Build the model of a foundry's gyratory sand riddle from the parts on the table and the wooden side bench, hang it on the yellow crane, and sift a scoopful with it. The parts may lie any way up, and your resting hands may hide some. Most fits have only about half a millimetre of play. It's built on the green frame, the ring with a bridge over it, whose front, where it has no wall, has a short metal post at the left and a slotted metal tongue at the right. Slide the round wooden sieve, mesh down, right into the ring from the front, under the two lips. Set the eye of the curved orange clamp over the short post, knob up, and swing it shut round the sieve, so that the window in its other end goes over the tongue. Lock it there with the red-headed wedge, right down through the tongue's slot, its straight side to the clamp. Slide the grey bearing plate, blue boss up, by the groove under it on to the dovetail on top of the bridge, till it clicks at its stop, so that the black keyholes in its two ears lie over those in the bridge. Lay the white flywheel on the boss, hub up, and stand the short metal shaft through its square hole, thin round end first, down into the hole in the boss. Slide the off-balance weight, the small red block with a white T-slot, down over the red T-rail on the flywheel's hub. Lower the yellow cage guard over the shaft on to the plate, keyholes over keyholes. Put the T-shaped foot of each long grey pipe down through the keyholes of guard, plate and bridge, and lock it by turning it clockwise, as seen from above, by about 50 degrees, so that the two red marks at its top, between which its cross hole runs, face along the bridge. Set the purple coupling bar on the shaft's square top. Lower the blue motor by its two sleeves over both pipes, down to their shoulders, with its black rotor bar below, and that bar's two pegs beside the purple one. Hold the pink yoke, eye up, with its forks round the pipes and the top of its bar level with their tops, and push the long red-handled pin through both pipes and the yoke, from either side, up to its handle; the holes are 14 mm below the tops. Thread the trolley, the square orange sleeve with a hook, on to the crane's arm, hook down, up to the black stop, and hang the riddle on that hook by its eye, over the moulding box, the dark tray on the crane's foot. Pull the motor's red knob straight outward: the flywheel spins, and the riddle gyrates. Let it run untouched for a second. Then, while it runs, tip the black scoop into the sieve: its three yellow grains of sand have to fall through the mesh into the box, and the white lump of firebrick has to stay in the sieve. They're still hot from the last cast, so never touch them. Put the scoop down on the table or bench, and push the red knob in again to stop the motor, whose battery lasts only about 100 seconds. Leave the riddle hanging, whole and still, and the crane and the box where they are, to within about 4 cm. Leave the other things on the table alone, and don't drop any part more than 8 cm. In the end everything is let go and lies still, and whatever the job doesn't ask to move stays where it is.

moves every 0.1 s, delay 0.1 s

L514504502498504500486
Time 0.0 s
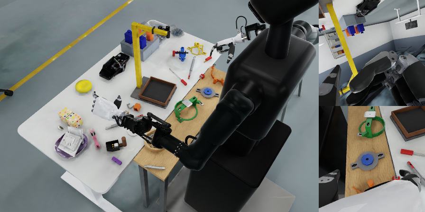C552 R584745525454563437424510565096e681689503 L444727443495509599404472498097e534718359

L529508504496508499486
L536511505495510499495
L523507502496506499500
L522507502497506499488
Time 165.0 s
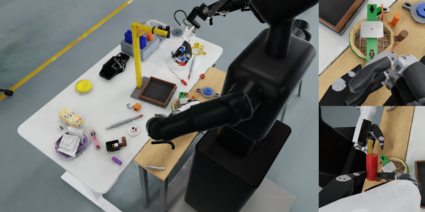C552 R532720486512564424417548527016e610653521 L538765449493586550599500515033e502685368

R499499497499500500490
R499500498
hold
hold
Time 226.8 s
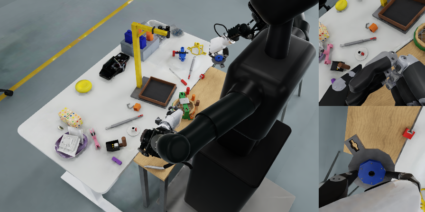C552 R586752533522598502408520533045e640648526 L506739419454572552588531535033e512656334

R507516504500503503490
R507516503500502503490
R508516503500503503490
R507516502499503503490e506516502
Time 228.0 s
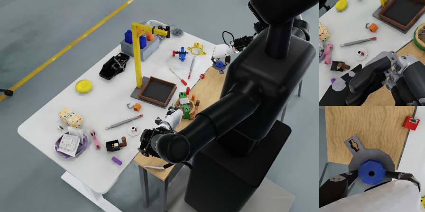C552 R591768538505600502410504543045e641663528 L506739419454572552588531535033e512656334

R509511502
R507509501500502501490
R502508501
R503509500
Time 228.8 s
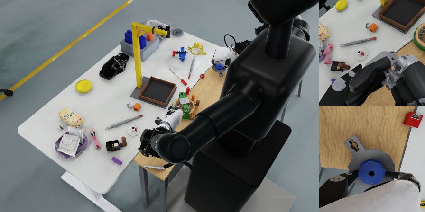C552 R592774539501600501411500546045e645670527 L506739419454572552588531535033e512656334

R500506500
R500505499
R501505499e507507498
R501505499e509508498
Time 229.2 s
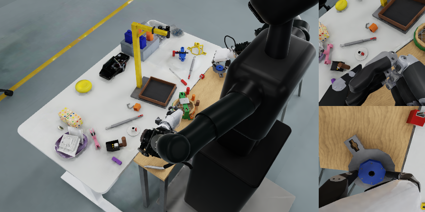C552 R592775540500600502411500546045e645671527 L506739419454572552588531535033e512656334

R508507500
R505506500
R501505500
R500506499
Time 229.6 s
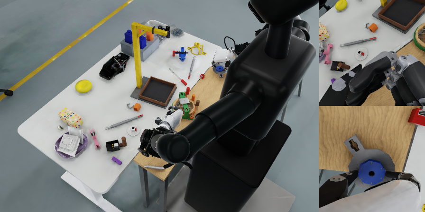C552 R593777540501600501411500546045e647674527 L506739419454572552588531535033e512656334

R500505499
R500505499e507508497
R500504499e508507497
R508506499
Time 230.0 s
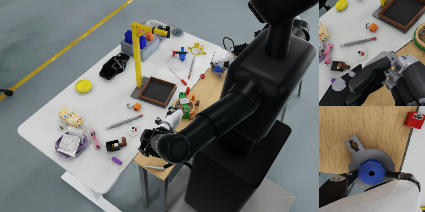C552 R591779540500600502411499546045e647676526 L506739419454572552588531535033e512656334

R504503500
hold
hold
hold
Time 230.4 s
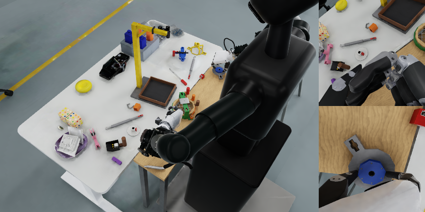C552 R593780540501600501411500546045e648676526 L506739419454572552588531535033e512656334

hold
R501502500
R501503500
R500504500500500501490
R500504500
R500504500
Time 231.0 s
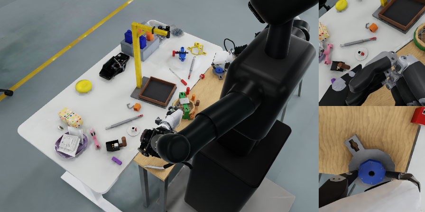C552 R593781540500600501411500546045e648677526 L506739419454572552588531535033e512656334

R500504501e506507497
R500505501500501501490e507508496
R507507499
R500500500
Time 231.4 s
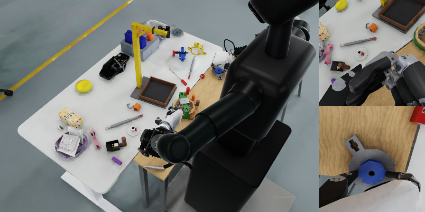C552 R593782540499600502412499547045e649680525 L506739419454572552588531535033e512656334

R500500500
hold
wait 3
R501500500500500500514
R501500500500500500513
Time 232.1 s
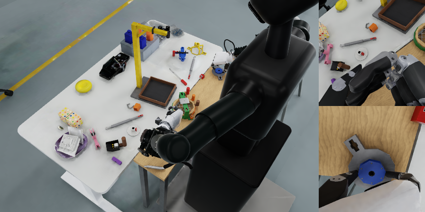C552 R593782540499600501412499547045e649680525 L506739419454572552588531535033e512656334

R500500500500500500510
R500500500500500500505
hold
hold
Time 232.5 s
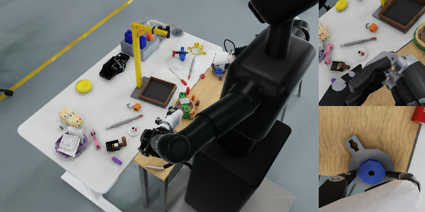C552 R593782540499600501412499547049e650679525 L506739419454572552588531535033e512656334

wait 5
R500490500
R500480500
R499474502
R499473503
R499483503e511491498
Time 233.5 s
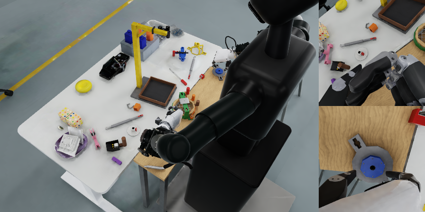C552 R594776539500600501412500547049e652675525 L506739419454572552588531535033e512656334

R498493503e507499498
R504502498
R501500499
R500500500
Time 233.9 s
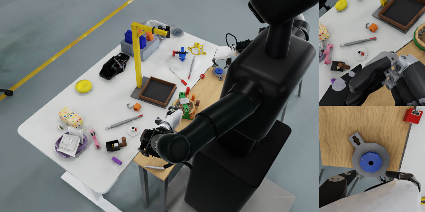C552 R593772540499600501412499547049e655672525 L506739419454572552588531535033e512656334

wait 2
R500491500500492500500
R500483499500484500500
R501485503500482500506
R501492504500482500506
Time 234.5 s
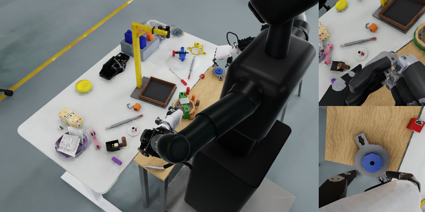C552 R593769539499600500405499533050e657669525 L506739419454572552588531535033e512656334

R501500505501484500505
R500504504501485500500
R499505502500489500500
R499505501500493500500
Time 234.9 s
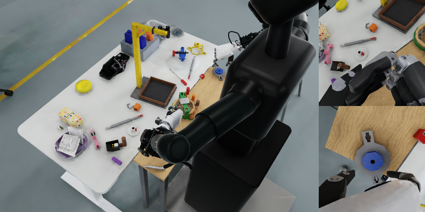C552 R594769539500600500401500510053e657667525 L506739419454572552588531535033e512656334

R499505500500495500500
R499505500500497500500
R500505500500497500500
R500506499500497500500e502507499
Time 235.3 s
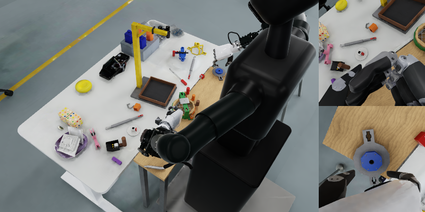C552 R593771540499600500400499504053e656669525 L506739419454572552588531535033e512656334

R500506499500497500500e502507498
R504508497499497499500
R502506499
R500505500500497500500
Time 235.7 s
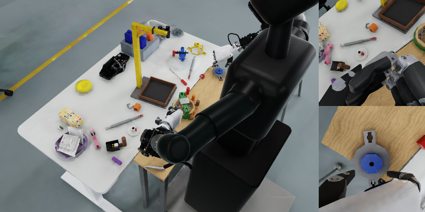C552 R593773540499600500400499500053e656671525 L506739419454572552588531535033e512656334

R500505499500497500500
R500506499500497500500
R501506498500497499500
R501505499500497499500
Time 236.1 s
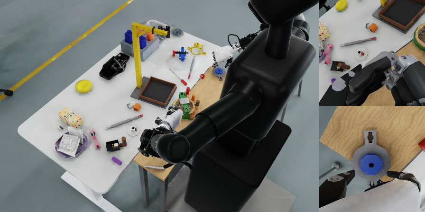C552 R593775540499600500400499496053e655673525 L506739419454572552588531535033e512656334

R500503499
hold
hold
hold
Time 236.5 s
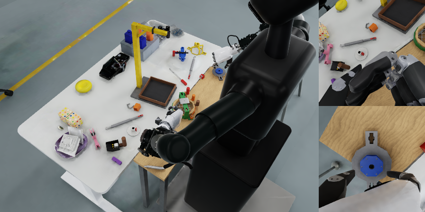C552 R593776539500600500400500494053e654674525 L506739419454572552588531535033e512656334

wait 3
R500505500
R501509501
R501512500
R500513499
R500513498
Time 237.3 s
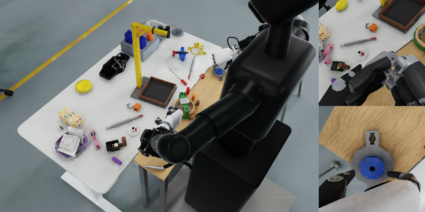C552 R593779540500600500400500493053e653676525 L506739419454572552588531535033e512656334

R500512498
R500508499
R500503499499499500460e503506497
R501503499499500500460e504505498
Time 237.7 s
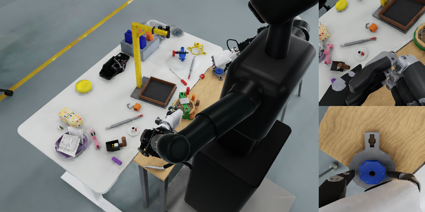C552 R593782540499600500400499493048e652679524 L506739419454572552588531535033e512656334

R504504498499500499460
R504503498500500499460
R504503498500500498460
R504494498
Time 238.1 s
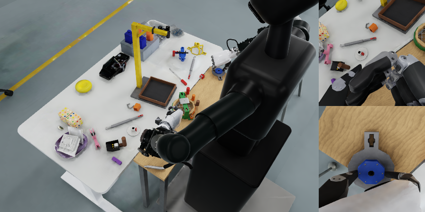C552 R592782540498600500400498493043e653679524 L506739419454572552588531535033e512656334

R504484498
R500475501
R498472504
R498481504
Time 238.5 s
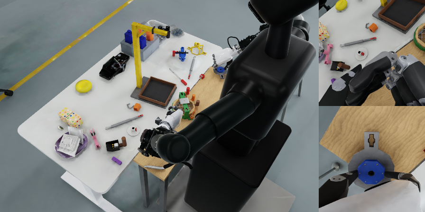C552 R594777538501600499400501493043e655675524 L506739419454572552588531535033e512656334

R499491504
R499497502
R498498501
R498498501
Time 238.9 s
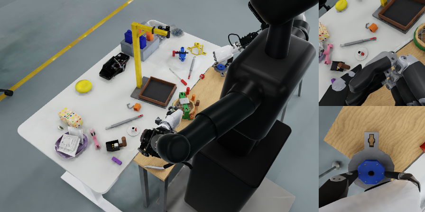C552 R594774539500600499400500493043e657672524 L506739419454572552588531535033e512656334

R498498501
R498499501
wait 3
R488485488
R477470475
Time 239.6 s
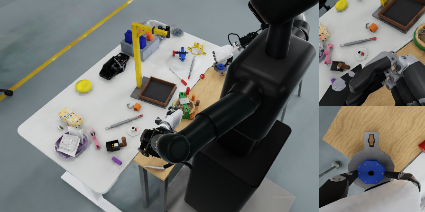C552 R593773539501600499400501493043e657671525 L506739419454572552588531535033e512656334

R477474478500498501490
R486487488
R491493492
R490493490
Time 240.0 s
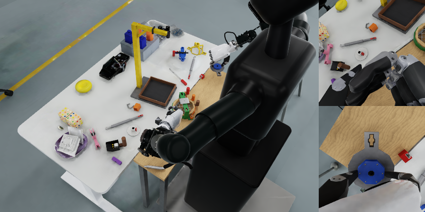C552 R586765531501600499400501492043e657667525 L506739419454572552588531535033e512656334

R490494490
R490494490
R489494490
R490495491
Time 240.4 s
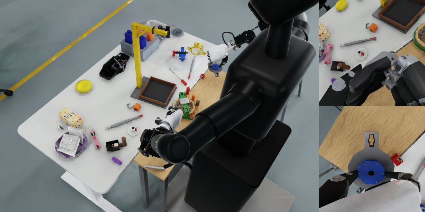C552 R582763528501600500400501492043e656667525 L506739419454572552588531535033e512656334

R490495490500499501490
R490495489
R489495489
R489496489
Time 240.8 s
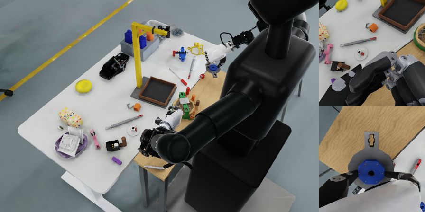C552 R578761524500600500400500492043e655667526 L506739419454572552588531535033e512656334

R489496489
R489495488500499500490
R489495488
R490496490
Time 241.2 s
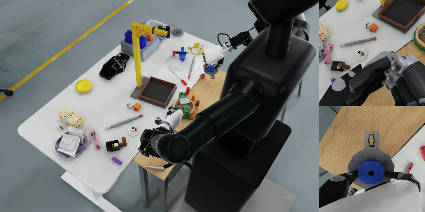C552 R574759520500600500400500491043e653668526 L506739419454572552588531535033e512656334

R491497490
R490497489500499501490
R489496488
R489496489
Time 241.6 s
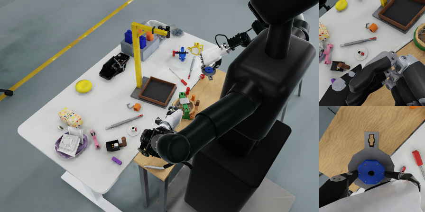C552 R571758516500600500400500491043e651669527 L506739419454572552588531535033e512656334

R488496488
R489497488500499500490
R489497488
R490497490
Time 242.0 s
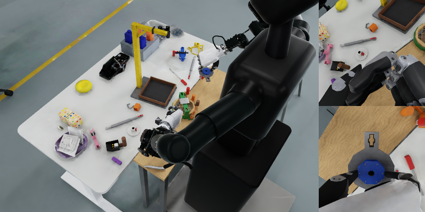C552 R567757512500600500400500490043e647670527 L506739419454572552588531535033e512656334

R490497489
R490497488500499500490
R489497487
R488497488
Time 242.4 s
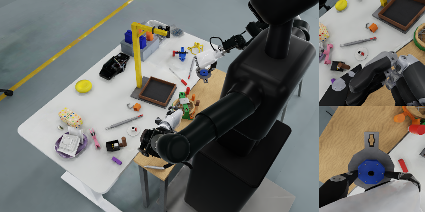C552 R563756508500600500401500490043e644672527 L506739419454572552588531535033e512656334

R488497488500499501490
R489497488
R489498487
R490498489
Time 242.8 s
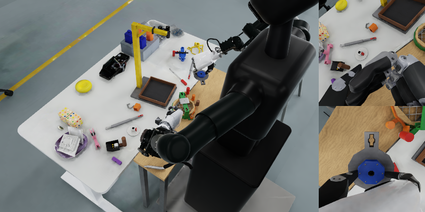C552 R559755504500600501401500489043e640674527 L506739419454572552588531535033e512656334

R490498489499498500490
R490498489
R489499489
R489499488
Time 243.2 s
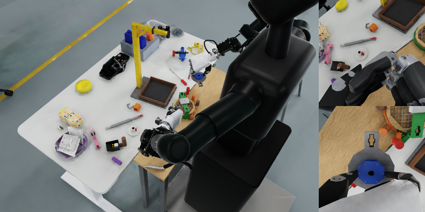C552 R555754500500600500401500488043e636675527 L506739419454572552588531535033e512656334

R489499488
R488499488
R489499489
R490498490500499501490
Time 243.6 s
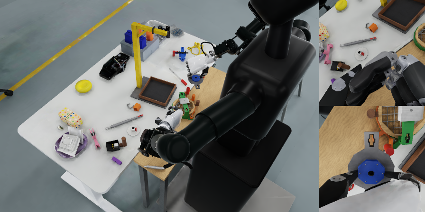C552 R551754496500600500401500488043e631678526 L506739419454572552588531535034e512656334

R490499490e494511496
R490500489e493513495
R493504487
R491502487500499499490
